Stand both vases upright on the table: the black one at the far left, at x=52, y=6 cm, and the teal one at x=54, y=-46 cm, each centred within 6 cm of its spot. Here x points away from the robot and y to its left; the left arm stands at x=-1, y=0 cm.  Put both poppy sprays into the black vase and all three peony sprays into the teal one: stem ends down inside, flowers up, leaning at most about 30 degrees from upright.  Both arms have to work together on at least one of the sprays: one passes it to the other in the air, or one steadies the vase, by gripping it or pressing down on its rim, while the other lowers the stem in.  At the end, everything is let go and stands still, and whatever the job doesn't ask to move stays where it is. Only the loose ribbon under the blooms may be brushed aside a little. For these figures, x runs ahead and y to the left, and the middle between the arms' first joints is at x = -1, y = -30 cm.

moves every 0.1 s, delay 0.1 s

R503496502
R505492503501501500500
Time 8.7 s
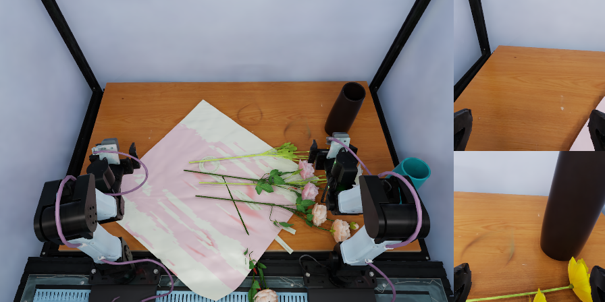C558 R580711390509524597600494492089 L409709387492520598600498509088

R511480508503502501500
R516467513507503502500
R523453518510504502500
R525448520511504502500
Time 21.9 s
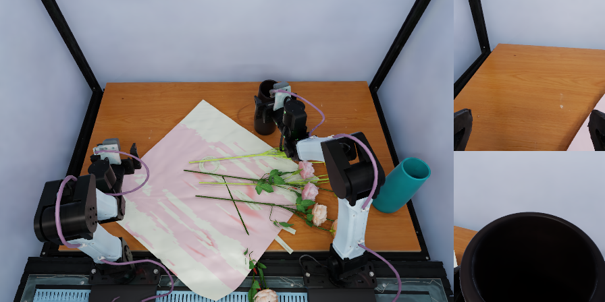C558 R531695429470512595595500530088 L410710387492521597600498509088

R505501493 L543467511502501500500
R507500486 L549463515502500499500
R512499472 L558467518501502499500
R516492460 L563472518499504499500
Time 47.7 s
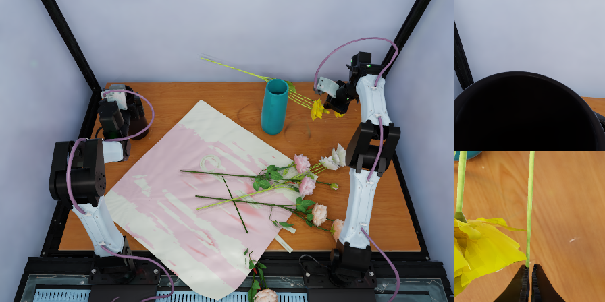C558 R585715432471590533541480589002 L410695429490513599600500510079

R499509499
R499512497497501500499
R499511498497500500499
R499511498
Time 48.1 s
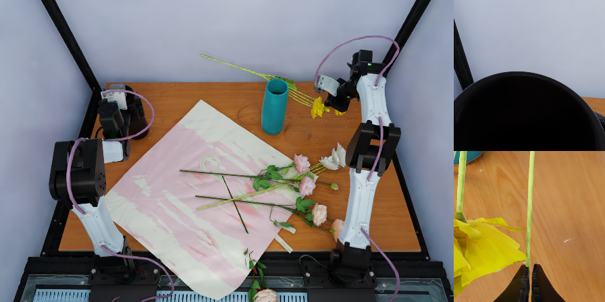C558 R585715432470589534540480589002 L410695429490513599600500510079

R500508500
R500507500
R500507500
R500507500
R500506500
R500505500
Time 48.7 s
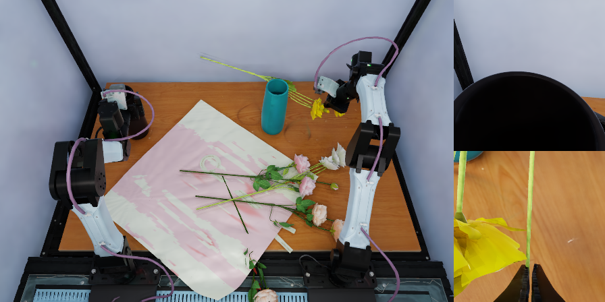C558 R585716432470590533540481589002 L410695429490513599600500510079

hold
hold
R501498500
R501498500
R501497500501501500499 L501500500500500500514
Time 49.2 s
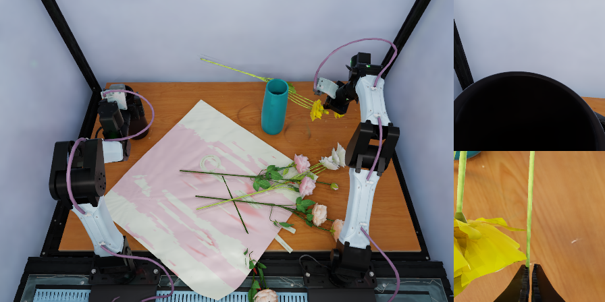C558 R585717431470590532541482590002 L410695429490513599600500510079

R501496500502501501499 L501500500500500500510
R503492499503500504499 L501500500500500500508
R503488499505500506499
R506476501509500510499 L501503500
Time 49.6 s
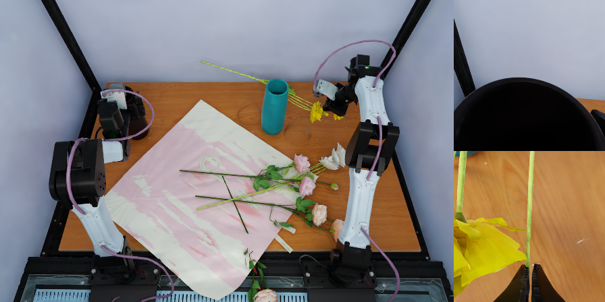C558 R585719431469590530541484590002 L410694429490512599600500510088

R508470501511500512499 L500503500
R509459502515500515499 L500503500
R508451502518500518499 L500503500
R505449498518498519499 L501503500
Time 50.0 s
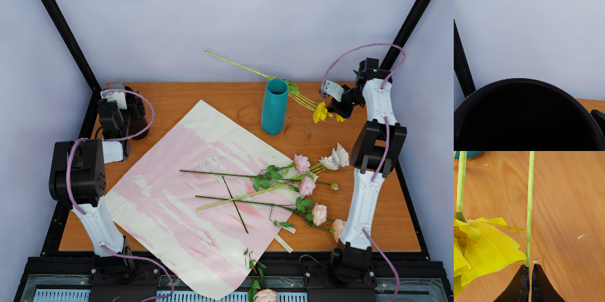C558 R588718429461586534544485588002 L410694429490512599600500510088

R502448496519497519499 L500503500
R499450491517495516499 L500503500
R495452484515494514499 L500503500
R492453477513492510499 L501503500
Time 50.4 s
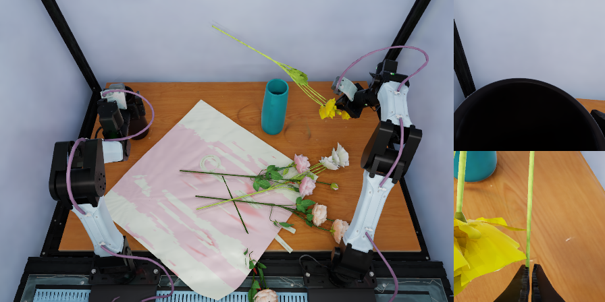C558 R591710427449575542547483587002 L410694429490512599600500510088

R489454471511491508499 L500503499
R487457464508489504499 L501502494
R485461457504488501499 L502501488
R482468454501488498499 L503501476
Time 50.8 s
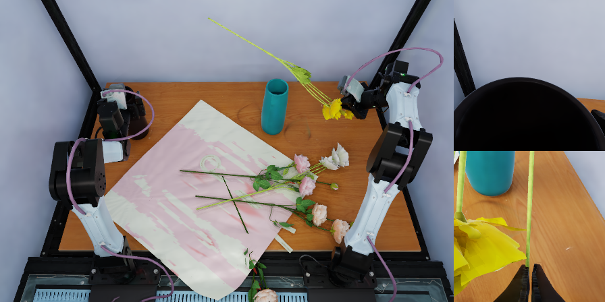C558 R589701420443570544541478588002 L410694428490513599600500510088

R481474452498488495499 L504499466
R480481455497489492499 L507496457500502501500
R481486459496489489499 L509493453501504502500
R481493464494490486499 L515491452500509504500
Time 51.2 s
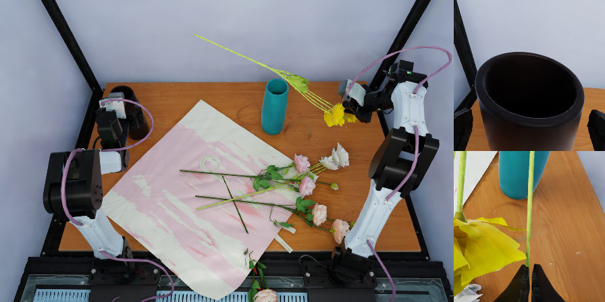C558 R586694409443573538531476592002 L411695418490515598599500510088

R480497469494490484499 L520491454499513506500
R480502473493492482499 L528493460496519509500
R483505475493493481499 L535498464492524511500
R486505478493494480499 L542505470488529513500
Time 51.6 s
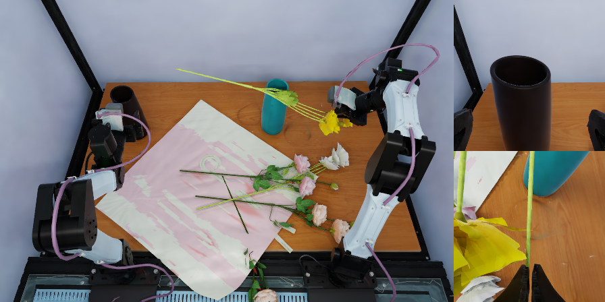C558 R580694402451582529518477596002 L416687403499512599600506501088

R488505480494494480499 L546511473484533514500
R490504481494495481499 L550516477482535515500
R492503482494496483499 L552514480482537516500
R495501484495498485499 L555506483484538516500
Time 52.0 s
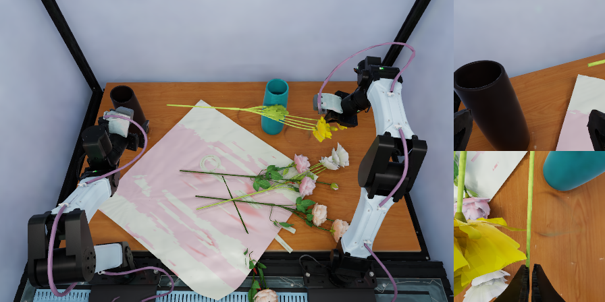C558 R574697399465591521506480598002 L427685396522523595595518473088

R497500485496499487499 L558504482484539516500
R499498487497500490499 L560504482484539516500
R500496487498501493499 L561506481484539516500
R501495488498502496499 L560511481482539516500
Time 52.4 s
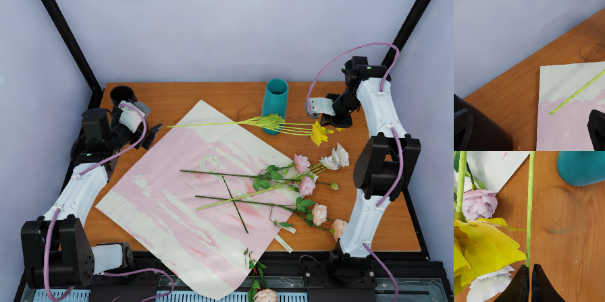C558 R572698397475595517500483598002 L441680393546537581577529443088

R501495489499502497499 L558515480481538516500
R500494490 L556513477480538515500
R499494490 L554511474481538515500
R499494491 L552508471481537515500
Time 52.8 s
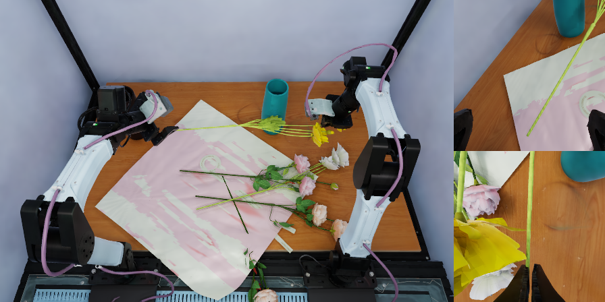C558 R573699397477596516499484599002 L457678392561554558548532419088

R499494493 L550508468481537515500
R499496495 L546508466481535514500
R500500498 L541509465481533514500
R500503499 L533510467481528512500
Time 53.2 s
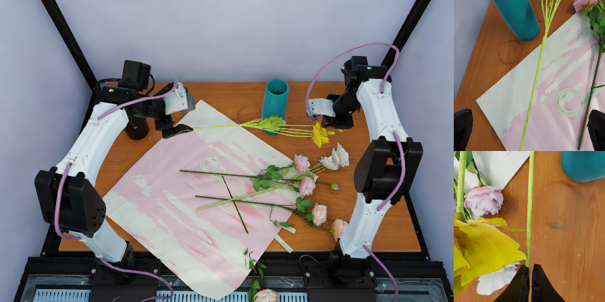C558 R573696395478596517500483598002 L471674389566569531514529405088

R500503500 L526510469482524511500
R500502500 L517512473484518509500
R500503500 L511513476486513507500
R500502500 L506513480488509505500
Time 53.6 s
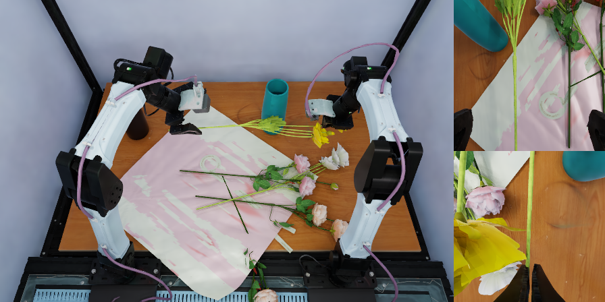C558 R573696394478596517501483599002 L480673384563577511491522403088

L504512485490506503500
L504510489492504502500
L504510492493503501500
L505510493493502501500
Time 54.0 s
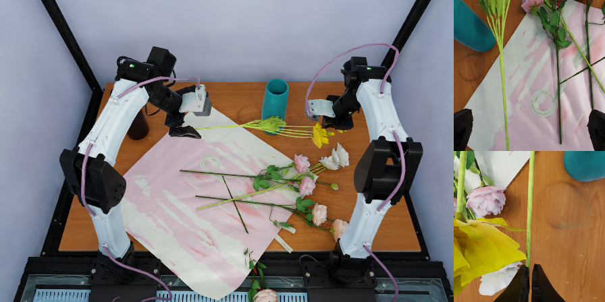C558 R573697394478596516501484599002 L480674381561579506486518403088

L505510494493502501500
L505509495494502500500
L504505496496501500500
L502501497
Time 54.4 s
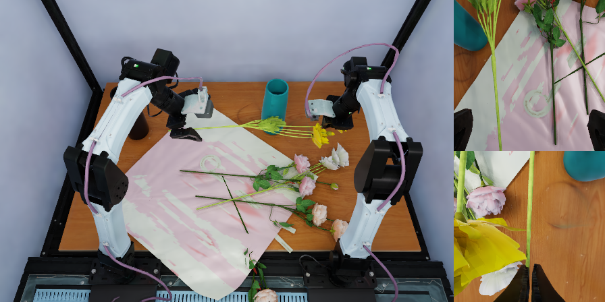C558 R573697394478596516501484599002 L480677380560580501484512402088

L502498497
L502497499
L501497499
L501497499
L501497499
L501497499
L501498499
